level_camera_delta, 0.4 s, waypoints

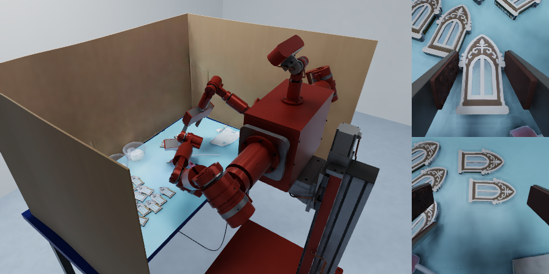R -83 837 1309, -35 88 32, 68 1 73, 94. L -131 904 1218, -10 71 69, 99 -1 16, 44. Camera 924, 0 56 83, 100 0 0

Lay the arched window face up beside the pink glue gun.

R501502501500500500499 L499501501500500500512
